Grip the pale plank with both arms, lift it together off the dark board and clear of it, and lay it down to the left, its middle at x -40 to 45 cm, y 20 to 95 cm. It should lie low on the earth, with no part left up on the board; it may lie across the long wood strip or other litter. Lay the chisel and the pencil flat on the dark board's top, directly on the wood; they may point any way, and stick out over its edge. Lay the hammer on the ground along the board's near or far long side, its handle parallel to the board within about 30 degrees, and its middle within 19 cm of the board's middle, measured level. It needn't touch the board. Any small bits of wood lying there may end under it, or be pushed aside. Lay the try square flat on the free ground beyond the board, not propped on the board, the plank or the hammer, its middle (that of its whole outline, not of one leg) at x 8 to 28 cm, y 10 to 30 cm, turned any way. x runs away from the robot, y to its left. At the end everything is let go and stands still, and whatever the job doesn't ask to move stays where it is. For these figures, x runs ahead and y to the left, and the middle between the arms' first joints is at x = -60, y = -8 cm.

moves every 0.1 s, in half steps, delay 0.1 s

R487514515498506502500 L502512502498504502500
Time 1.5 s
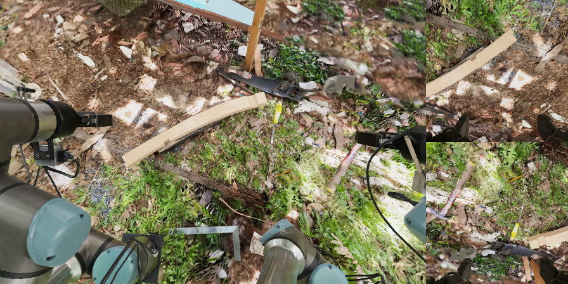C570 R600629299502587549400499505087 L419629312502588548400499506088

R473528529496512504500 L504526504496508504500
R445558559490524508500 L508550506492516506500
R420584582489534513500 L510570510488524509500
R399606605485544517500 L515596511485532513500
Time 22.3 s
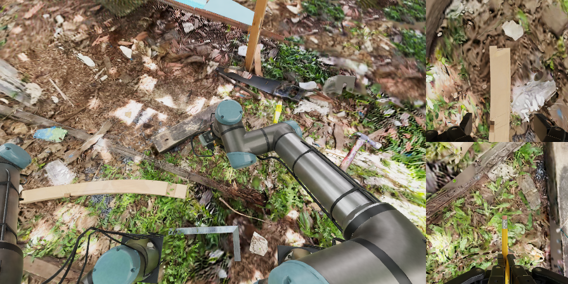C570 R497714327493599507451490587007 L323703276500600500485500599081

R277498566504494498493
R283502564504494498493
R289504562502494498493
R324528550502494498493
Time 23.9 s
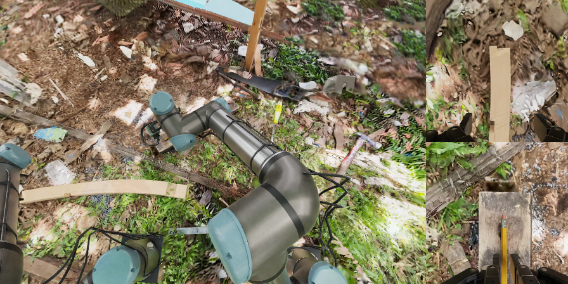C570 R453726341494599509447489584028 L323703276500600500485500599081

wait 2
R502476500
R502450500500498498500
R540422500500496498500
R576396500500494498500
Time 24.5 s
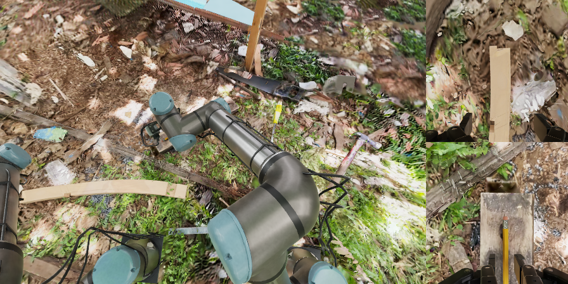C570 R453724340495599509446490584028 L323703276500600500485500599081

R630414498500492498500
R676442494498492498500
R704468491498492498538
R722486490498492498538
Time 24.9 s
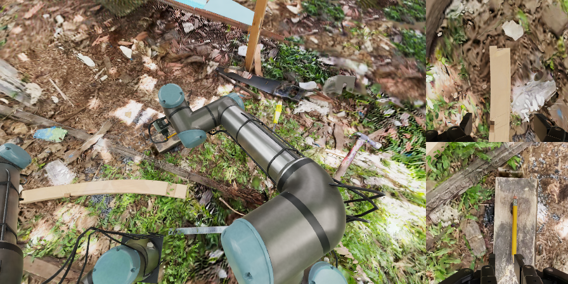C570 R466715340495600508444491582028 L323703276500600500485500599081

R730496489498492500538
R734500489498492500538
R736504489498492500524
R736504487498492498509
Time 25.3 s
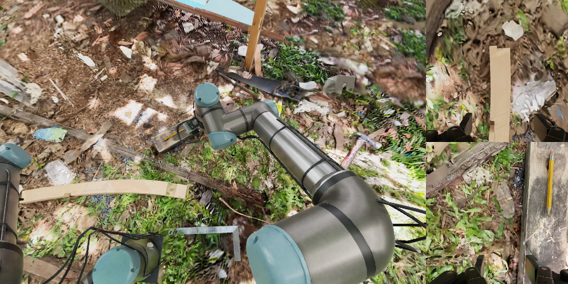C570 R494715339496600507441492580061 L323703276500600500485500599081

R736504487498492498500
R736506487498492498500
R736506487498492498500
R736506487500492498500
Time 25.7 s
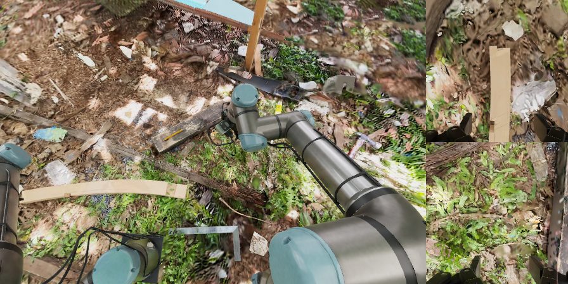C570 R526716337496600505438494578066 L323703276500600500485500599081

R736506487500492498500
R736506487500492498500
R736506487498492498500
R736506487498492498500
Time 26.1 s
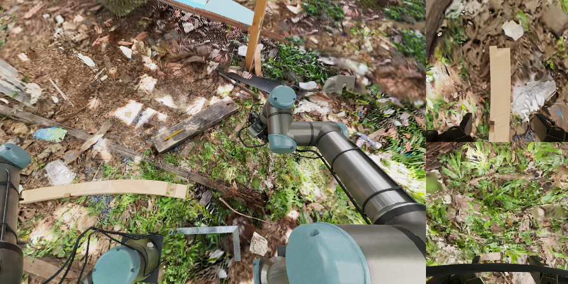C570 R554717336497600504435495576066 L323703276500600500485500599081

R736504487498492498500
R738504487498492498500
R738506487498492498500
R738506487498492498500
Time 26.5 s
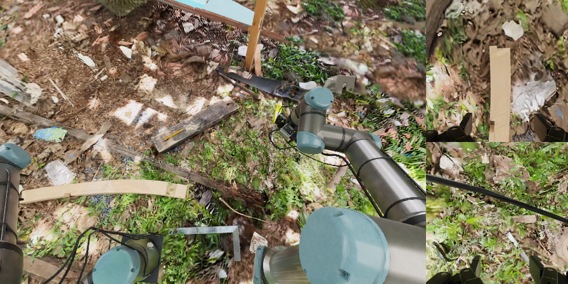C570 R579718335497600504433496574066 L323703276500600500485500599081

R738506487498492498500
R738508487498492498500
R738508487498492498500
R740508487498492498500
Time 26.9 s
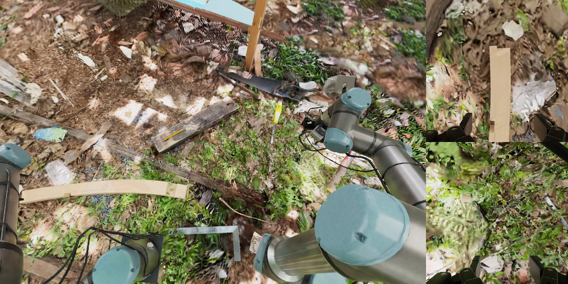C570 R611719334498600502430497572066 L323703276500600500485500599081

R740508487498492498500
R740508487498492498500
R734508485498492498500
R728508486498492498500
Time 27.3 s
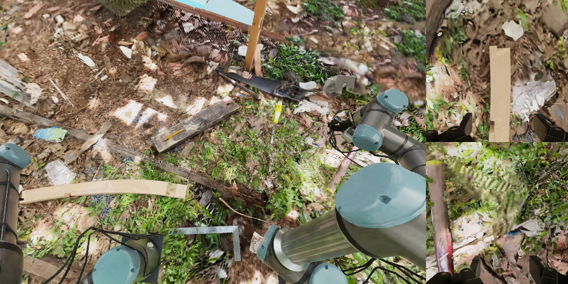C570 R636720333499600502428498570066 L323703276500600500485500599081

R702506487498492498500
R680504488498494498500
R640504492
R608502493
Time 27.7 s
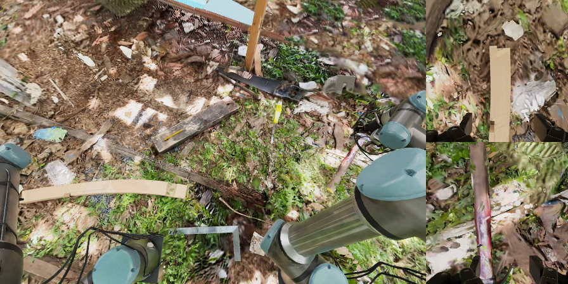C570 R660721331499600501426499567066 L323703276500600500485500599081

R572500495
R544500496
R526498497
R514498497
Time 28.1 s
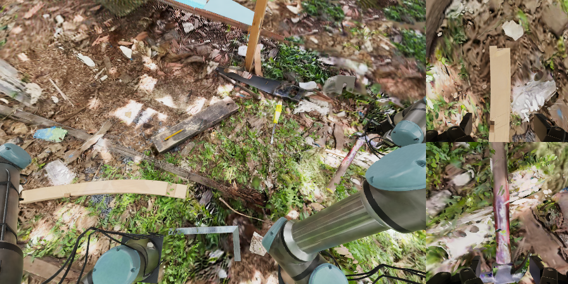C570 R670722331500600500426500567066 L323703276500600500485500599081

R508498500
R506498500
R504498500
hold
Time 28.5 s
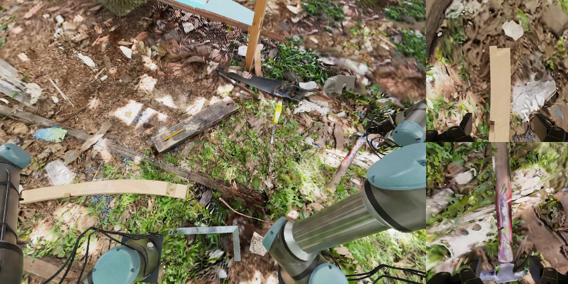C570 R672721331500600500426500567066 L323703276500600500485500599081

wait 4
R483512485500498500500
R467522472500496500500
R437544445500494500500
R414560422500492500500
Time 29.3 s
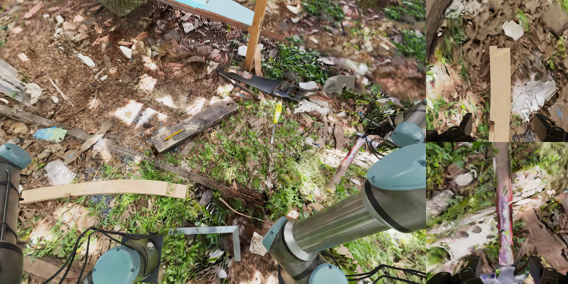C570 R669723328499600500425500566066 L323703276500600500485500599081

R423586429500492500500
R437606441500494500500
R460604462
R477596477
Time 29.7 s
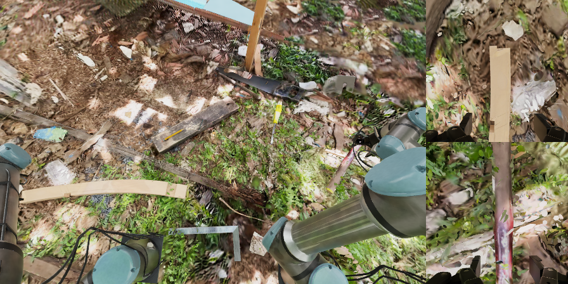C570 R661734320500600500423500564066 L323703276500600500485500599081

R485578489
R492562494
R496542496
R498526498
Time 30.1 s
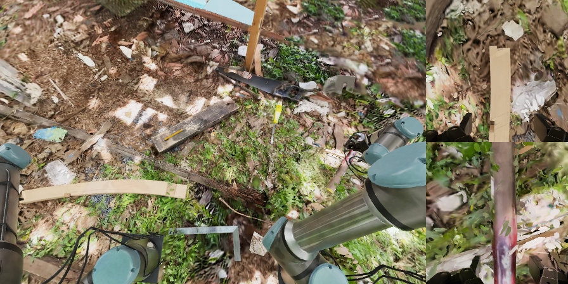C570 R659742319500600500423500564066 L323703276500600500485500599081

R498514498500500500460
R498506498500500500460
R498502498500500500460
hold
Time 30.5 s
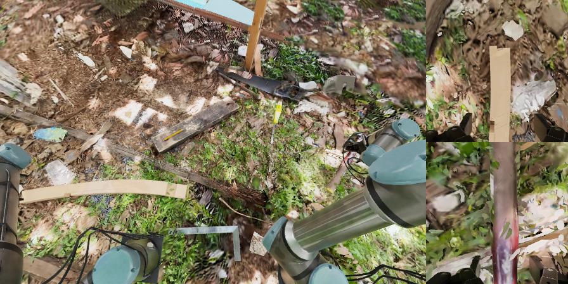C570 R659744319500600500423500564058 L323703276500600500485500599081

R498498500500500500460
R500496500500500500463
R500480500500500500464
R500462500500500500464
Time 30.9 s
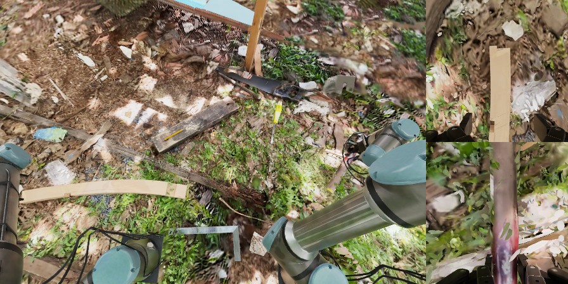C570 R659744319500600500423500564036 L323703276500600500485500599081

R500434500500500500464
R502408502
R502406504
R502414504
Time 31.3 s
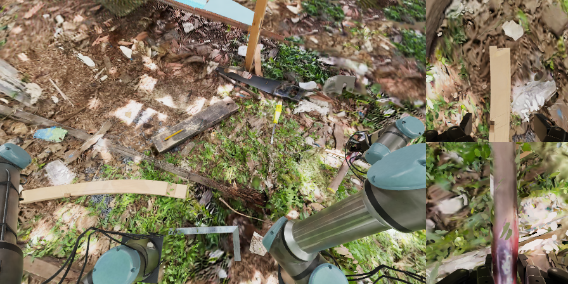C570 R659737318499600500423499564036 L323703276500600500485500599081

R502438504
R502458502
R502474502
R502484502
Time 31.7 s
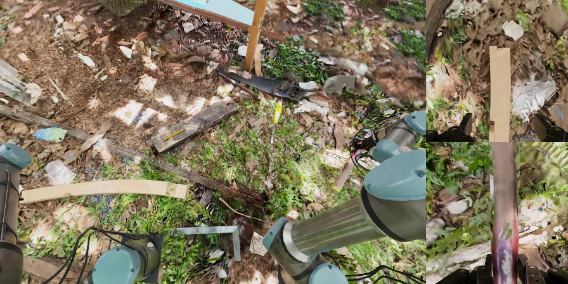C570 R659731318499600500423499564036 L323703276500600500485500599081

R502488504
R502490504
R502492504
R502494502
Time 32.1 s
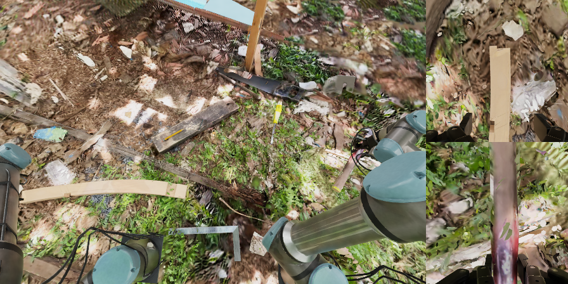C570 R659730319499600500423500564036 L323703276500600500485500599081

hold
hold
hold
hold
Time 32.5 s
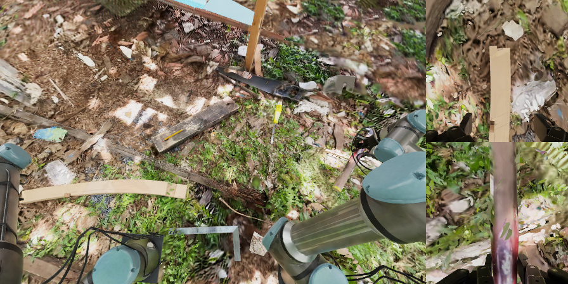C570 R659729319500600500423500564036 L323703276500600500485500599081

hold
R476500503
R452496508
R403490515
R363484522
R325478526
R299476531
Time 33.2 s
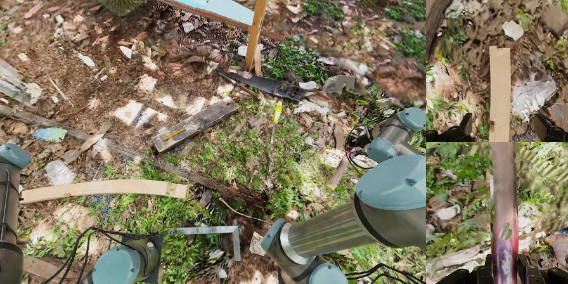C570 R647727321500600500423500564036 L323703276500600500485500599081

R283476532
R273478532
R269482533500502500490
R267486533500504500490
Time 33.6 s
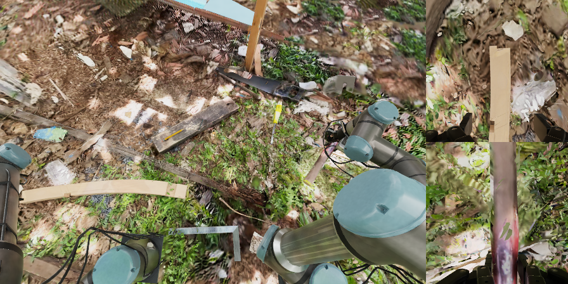C570 R621724326500600500423500564036 L323703276500600500485500599081

R267492533500508500490
R267496531500512500490
R267500531500514500490
R267504531500516500490
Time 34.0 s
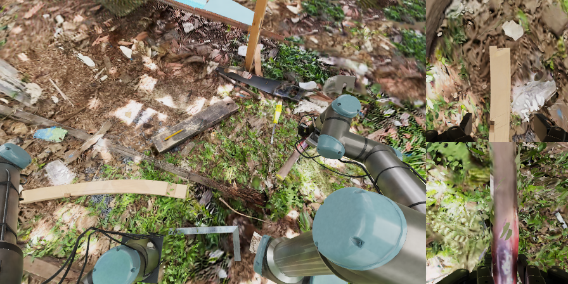C570 R593723330500600500425500566036 L323703276500600500485500599081

R267506533500516500490
R267510533500516500490
R267512533500518500490
R267512533500518500490
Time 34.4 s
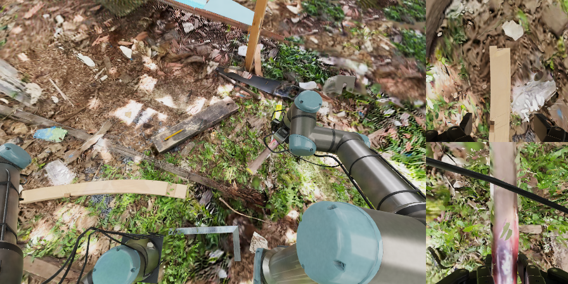C570 R568723334500600501429499571036 L323703276500600500485500599081

R267514533500518500490
R267514533498516500490
R271516533498516500490
R277516532498516500490
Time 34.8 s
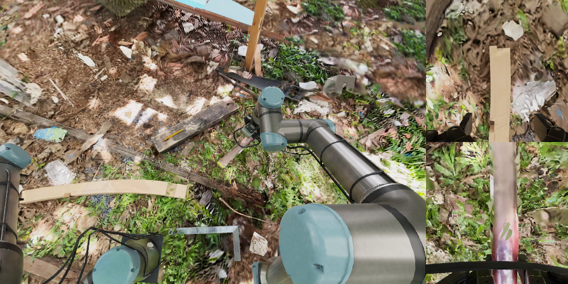C570 R537725339500600501435499576036 L323703276500600500485500599081

R313538527498514500490
R347560521500512500490
R396570513500508500490
R436572507
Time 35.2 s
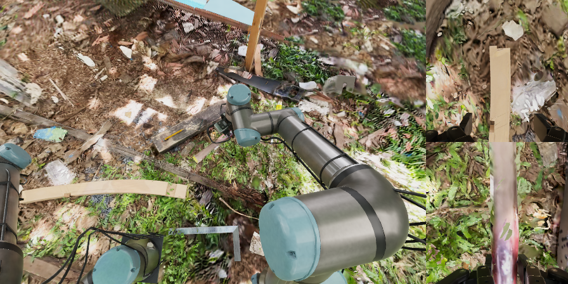C570 R515729342500600500440500580036 L323703276500600500485500599081

R464564504
R482554501
R492540500
R496526498
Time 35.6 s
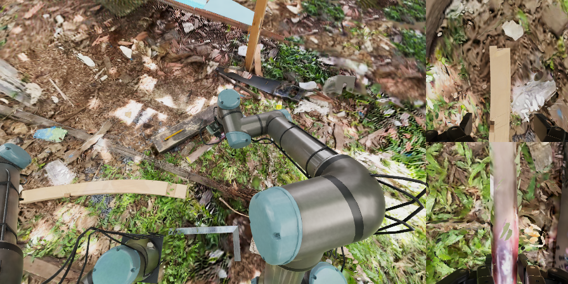C570 R511735343500600501441499580036 L323703276500600500485500599081

R500518498498500500520
R500510496498500500520
R500508498498500500520
R500506498500500500520
